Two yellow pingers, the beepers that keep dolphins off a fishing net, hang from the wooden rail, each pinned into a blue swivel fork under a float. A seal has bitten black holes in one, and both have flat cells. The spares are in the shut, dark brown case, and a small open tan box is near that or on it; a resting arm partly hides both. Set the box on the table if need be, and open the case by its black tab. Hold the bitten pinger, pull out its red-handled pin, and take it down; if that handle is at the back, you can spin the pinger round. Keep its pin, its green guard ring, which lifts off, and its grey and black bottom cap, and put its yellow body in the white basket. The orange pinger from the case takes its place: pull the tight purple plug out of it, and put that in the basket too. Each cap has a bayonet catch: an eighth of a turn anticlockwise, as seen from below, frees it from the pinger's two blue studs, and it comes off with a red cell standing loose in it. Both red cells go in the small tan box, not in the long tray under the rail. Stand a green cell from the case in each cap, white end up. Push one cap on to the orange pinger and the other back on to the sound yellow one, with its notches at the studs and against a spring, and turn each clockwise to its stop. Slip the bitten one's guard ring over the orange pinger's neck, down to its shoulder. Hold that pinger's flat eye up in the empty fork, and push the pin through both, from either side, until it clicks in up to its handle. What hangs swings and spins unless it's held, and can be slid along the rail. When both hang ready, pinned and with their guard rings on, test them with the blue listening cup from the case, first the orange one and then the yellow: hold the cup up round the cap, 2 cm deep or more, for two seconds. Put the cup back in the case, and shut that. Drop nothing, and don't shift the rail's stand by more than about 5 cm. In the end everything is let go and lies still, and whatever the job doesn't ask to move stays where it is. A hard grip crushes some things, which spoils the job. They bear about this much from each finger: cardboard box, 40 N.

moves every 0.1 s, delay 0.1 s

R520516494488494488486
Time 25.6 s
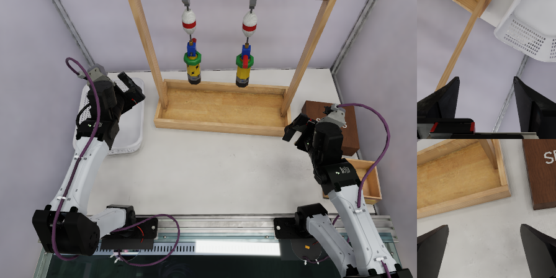C560 R566680364508542590592533477089 L422663394491536593412541475089

R539532487477488475486
R559540485467487473490
R560538486463484477500
R561531491465483487500
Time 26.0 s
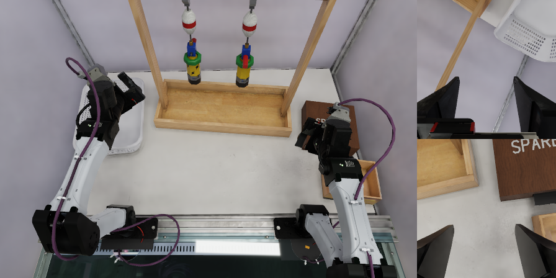C560 R583691361518563575595507471076 L422663394491536593412541475089

R561528494468482494500
R557528502477485498500
R550528509486487501500
R528536512493490502500
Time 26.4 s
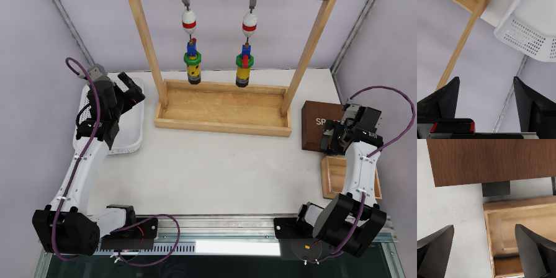C560 R604704359515584551597497476076 L422663394491536593412541475089

R512542515497493502500
R503528516501495501500
R499517511502496500500
R499503510503497499500
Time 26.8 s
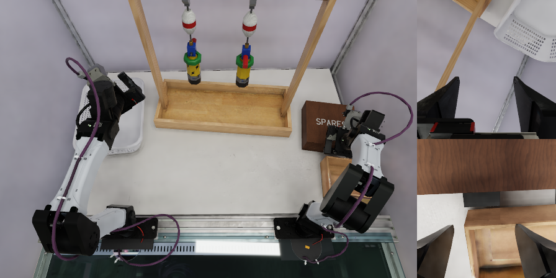C560 R608714361511588546598499478076 L422663394491536593412541475089

R498498509504497499500
R497499506503497500500
R497500505502497500500
R496500504501497500500
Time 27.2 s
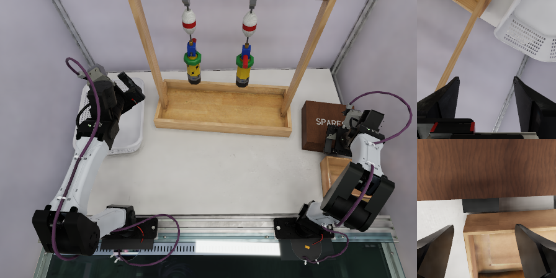C560 R608714362512586549598498479076 L422663394491536593412541475089

R496501502
R498501500
hold
hold
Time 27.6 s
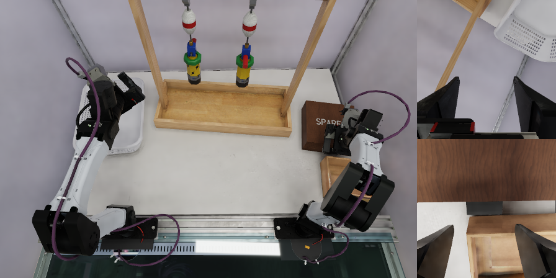C560 R607714363511586550598498481076 L422663394491536593412541475089

hold
R503507506502501500500
R506514513503501499500
R506521516503501499500
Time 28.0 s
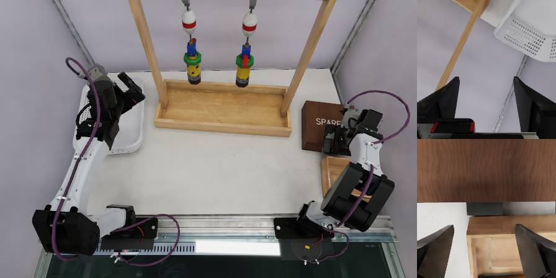C560 R608715364511586550598498482076 L422663394491536593412541475089

R506525517
R502526513501501500500
R500527510500500501500
R499518507
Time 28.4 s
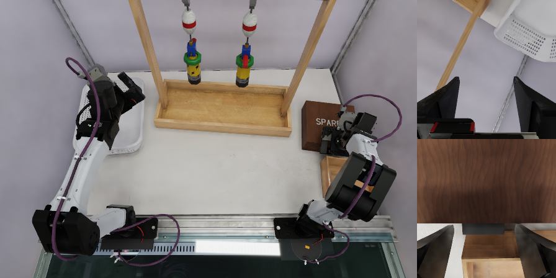C560 R608724366510586550599499483076 L422663394491536593412541475089

R500510506
R500502505
R500500505
R500500505
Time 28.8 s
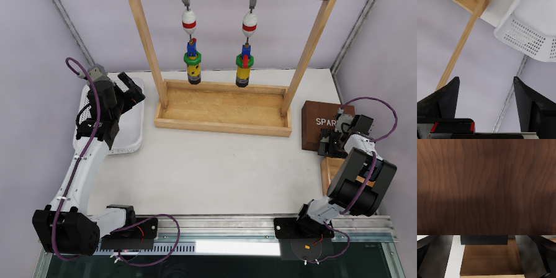C560 R608726367509587549599499483076 L422663394491536593412541475089

R500500505
R500500505
R500500505
R501500504
R501500504
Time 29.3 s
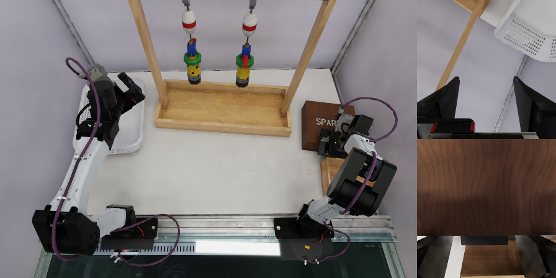C560 R608726367509587549598500482076 L422663394491536593412541475089

R501500504
R501500504
R501500504
R501499504
R501499504
R501499504
R501499504
R501499504501500499495
R501499504501500499495
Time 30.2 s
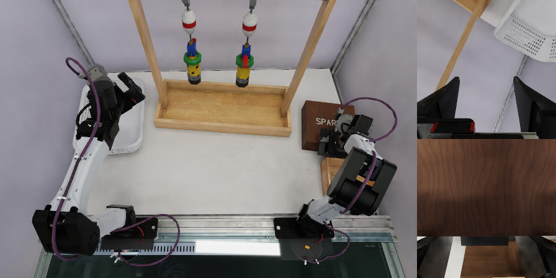C560 R608727367509587549598500482075 L422663394491536593412541475089

R501499504501500499494
R502498503501500499494
R502497503501500499494
R502497503502500499494
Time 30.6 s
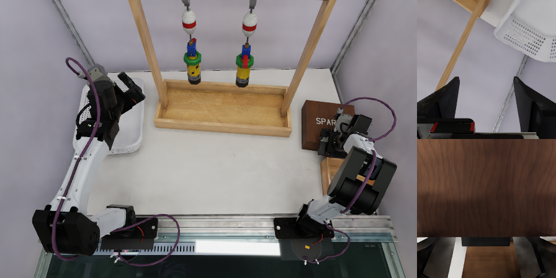C560 R608727367509587549598500482067 L422663394491536593412541475089

R502497502501500499494
R502497502501500499494
R502497502501500499494
R501497502501500499494
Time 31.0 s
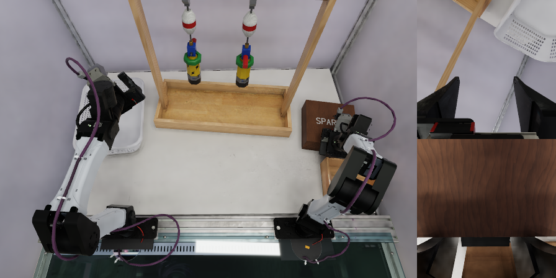C560 R608727367510587549598499482060 L422663394491536593412541475089

R501497501501500499494
R501497501501500500494
R501497501501500500494
R501498501501500500494
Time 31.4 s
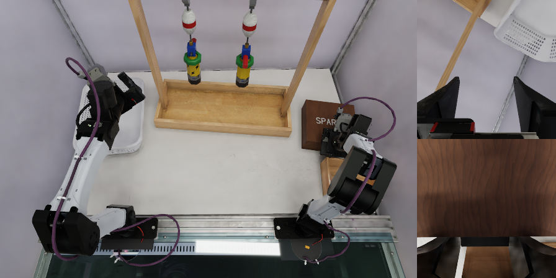C560 R608727368510586549598499482053 L422663394491536593412541475089

R501498500501500500494
R500498500500500500494
R500498500500500500494
R500498500500500500495
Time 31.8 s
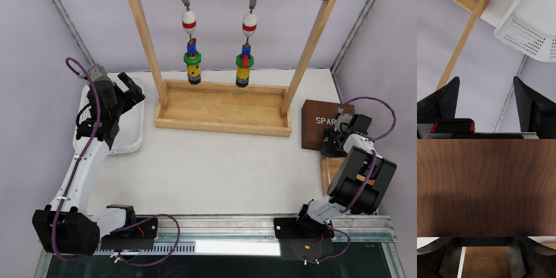C560 R608727368510586549598499482050 L422663394491536593412541475089

R500498500500500500495
R500498500500500500507
hold
hold
hold
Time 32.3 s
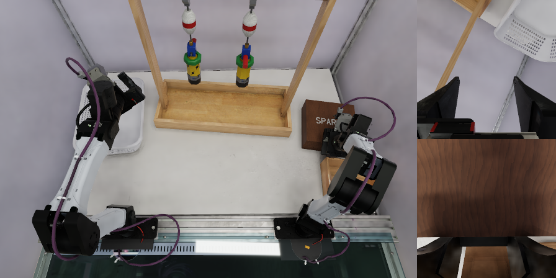C560 R608727368510586549598499482050 L422663394491536593412541475089

R499491498500500501500
R498484495500501502500
R497472497
R496461498501500502500
R497453502502500502500
R497451505502501502500
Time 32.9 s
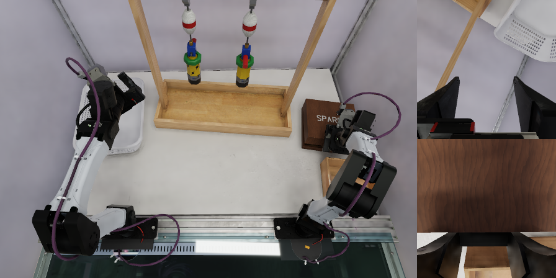C560 R608718369510585552598499482050 L422663394491536593412541475089

R498448510502501502500
R499447514502501501500
R501445522504501500500
R503447527504502500500
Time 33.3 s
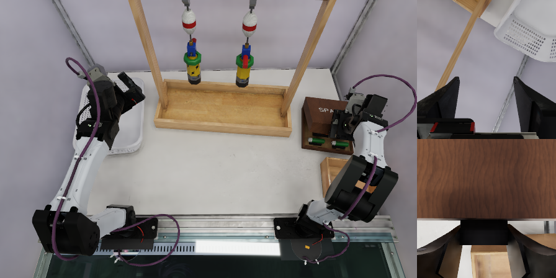C560 R610699377512579560598499482051 L422663394491536593412541475089

R505452534504502501500
R507456540506502501500
R509458547510502499500
R510459553513502498500
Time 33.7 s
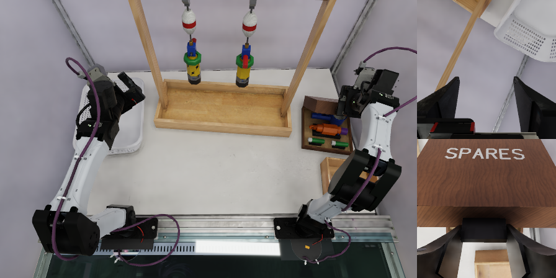C560 R612683391512573567598500482050 L422663394491536593412541475089

R511463558516502497500
R513464565518501496500
R513470568519501496500
R514473570520500496500
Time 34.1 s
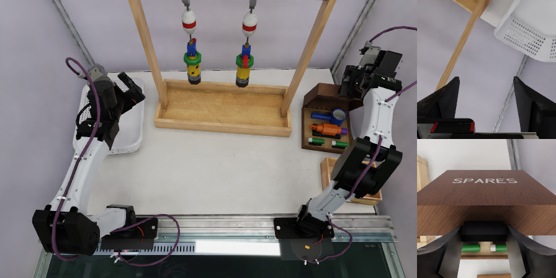C560 R615675408514564576598500482050 L422663394491536593412541475089

R513480567520501496500
R512486563518501496500
R511492557516501496500
R510496553514500497500
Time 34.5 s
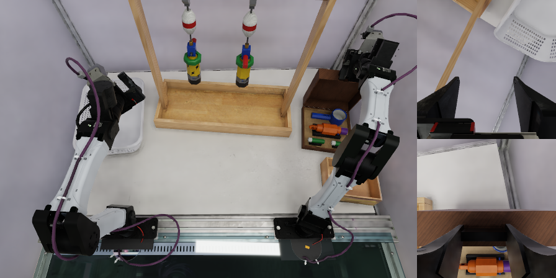C560 R619672425516551584598500482050 L422663394491536593412541475089

R508500545512500497500
R507504537509501498500
R504505524506501498500
R503505514503501499500
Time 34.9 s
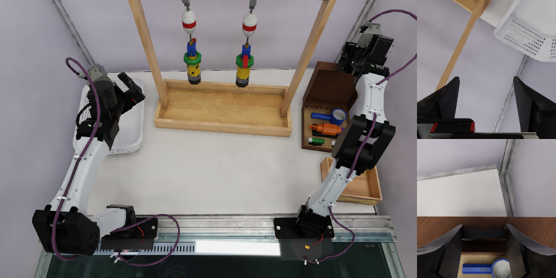C560 R621672435516543589598500482050 L422664394491536593412541475089

R501504508501501499525
R501504507501501499525
R501505506500501499519
R504509503
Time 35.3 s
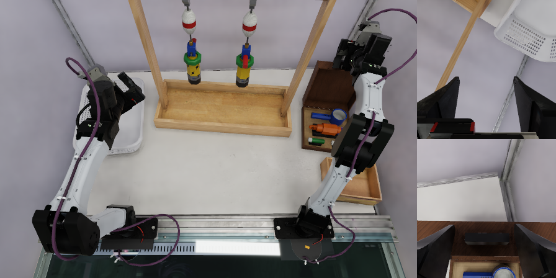C560 R620671437516540590599499483074 L422664394491536593412541475089

R505511501497502501500
R505512500497502501500
R505511499497502501500
R504508498497502500500
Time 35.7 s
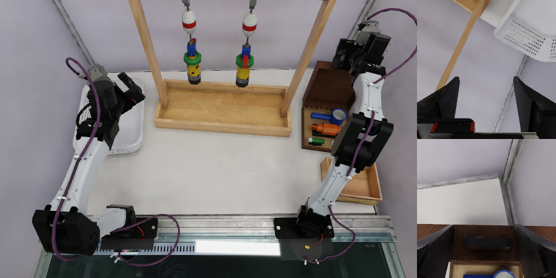C560 R620672438515541590599499483074 L422664394491536593412541475089

R504505497
R503503497
R502503497
R502502497
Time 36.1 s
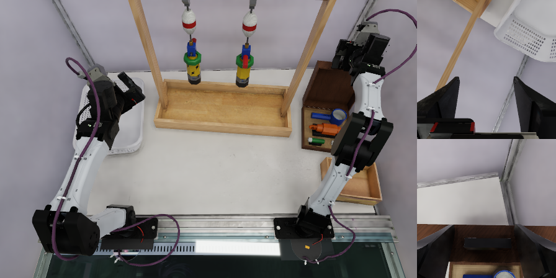C560 R620673438516542590599499483074 L422664394491536593412541475089

R502502498
R501501498
hold
hold
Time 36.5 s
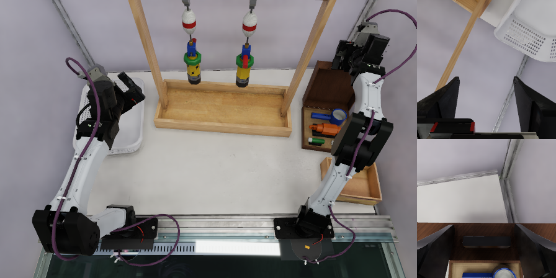C560 R620673438516543589598499482074 L422664394491536593412541475089

hold
R496498473494497498500
R491498445487494496500
R486511420472483489489
R483526402458472482489
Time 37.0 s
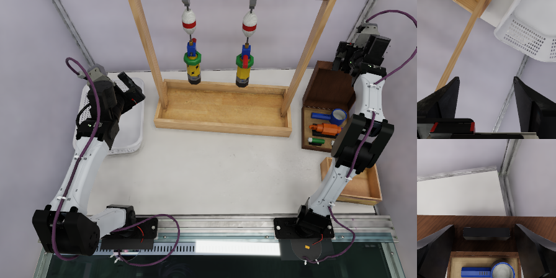C560 R619672429516548586599495485072 L422664394491536593412541475089

R482542404450460482492
R479552408446453485500
R482548417449448491500
R485548423451447496500
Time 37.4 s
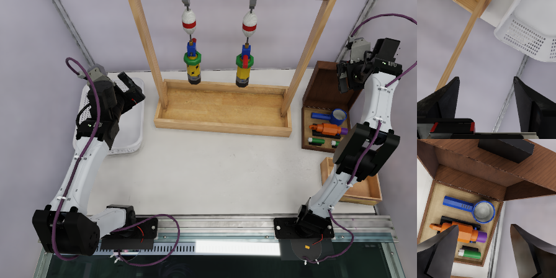C560 R617680406504580560594477524064 L422664394491536593412541475089

R489548439457446495500
R491544451462444492500
R492538469469440485500
R496531483475437479500
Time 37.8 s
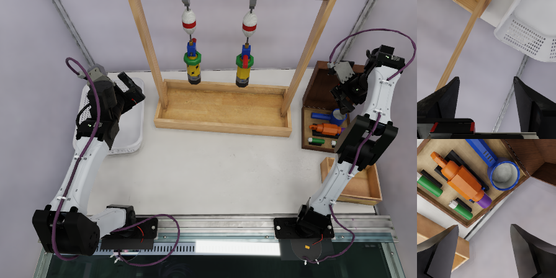C560 R618694394492597525569488571064 L422664394491536593412541475089

R492531495481443481500
R489535499483452484500
R490543494486470492500
R491546492489483498500
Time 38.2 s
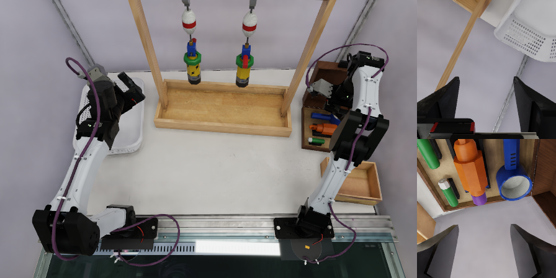C560 R615702394501600508527492596064 L422664394491536593412541475089

R493535492492492500500
R495521494495495501500
R494511496497496501500
R493509494496497502500
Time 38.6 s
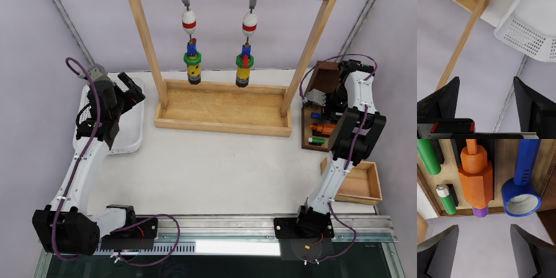C560 R615708394503600505523494597064 L422664394491536593412541475089

R492510492495497502500
R492509491495497502500
R492509492495497502500
R494505494496498502500
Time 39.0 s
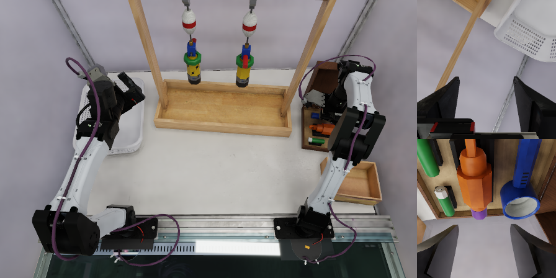C560 R614710393502600503521496598064 L422664394491536593412541475089

R497502496
R498501496
R499501496
R499501497
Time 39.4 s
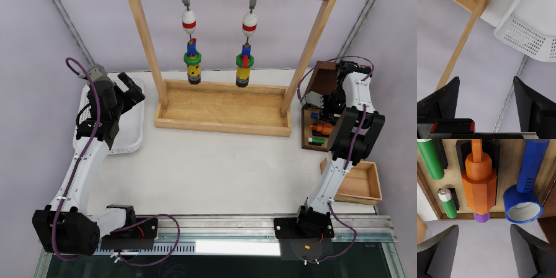C560 R613710393501600502520498598064 L422664394491536593412541475089

hold
hold
hold
hold
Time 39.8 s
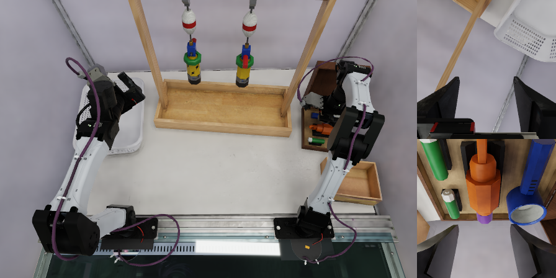C560 R613711392501600500519499598064 L422664394491536593412541475089

hold
R500499502
hold
R500499502
R500499502
R501499501
R503508504503501500500
R505518507504501500500
R504528507504501500500
R503535505503501500500
R502537501501501500500
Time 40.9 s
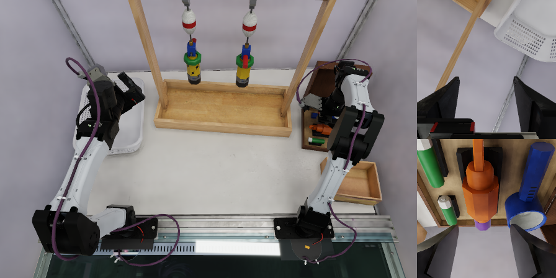C560 R613716393500600502519498598064 L422664394491536593412541475089

R502538497499501500500
R502527498
R503517499
R503508502
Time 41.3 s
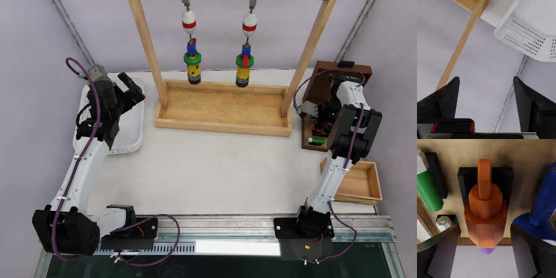C560 R612725392499600499519501598064 L422664394491536593412541475089

R503504501
R503505499
R502504498
R502504498
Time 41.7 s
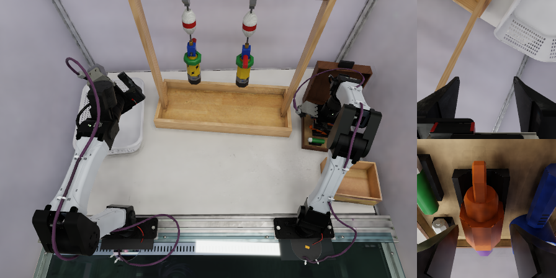C560 R613725392499600500520500598064 L422664394491536593412541475089

R502502499
R502499500
R502498500
hold
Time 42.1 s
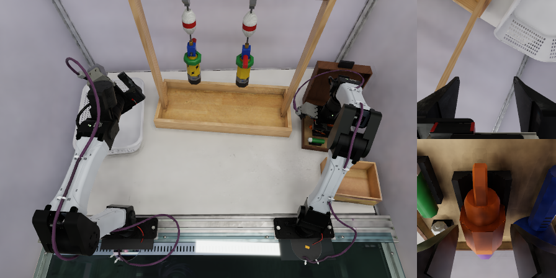C560 R613726392499600501520499598064 L422664394491536593412541475089

hold
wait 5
R500499499500500500466
R500499499500500500466
R500499499500500500476
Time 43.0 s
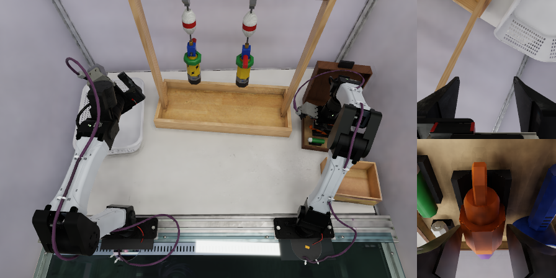C560 R613726392499600501520499598044 L422664394491536593412541475089

R500499500500500500486
R500499500500500500486
R500499500500500500486
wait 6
R498486494498500501490
R497474489496500501490
R496462488495500501490
R496452489496500501490
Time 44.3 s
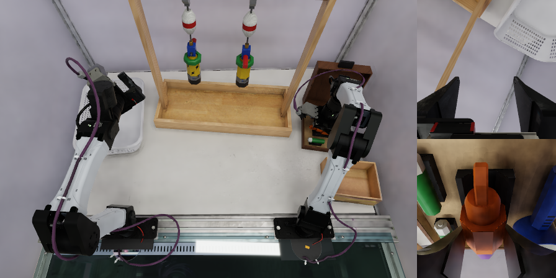C560 R612724390498600497520503598045 L422664394491536593412541475089

R491436487499501501490
R484425483502501501490
R473421486510506502490 L527486495516519496466
R463423493518510505490 L555471489532538493466
